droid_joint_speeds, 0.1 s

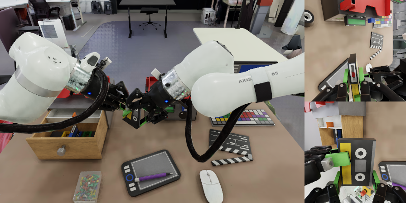R joints -45 41 92 -129 -14 159 48, 423 73 182, 0 71 -70, 0 -70 -71, 63. L joints -29 -13 5 -137 -57 139 13, 468 91 196, 14 -69 -71, -1 -72 69, 21. Camera -9 15 598, 78 -1 -62, -1 -100 0

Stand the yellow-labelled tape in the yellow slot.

[0.00, 0.00, 0.00, 0.00, 0.00, 0.00, 0.00, 0.73, 0.00, 0.01, 0.00, 0.01, 0.00, 0.00, 0.00, 0.99]
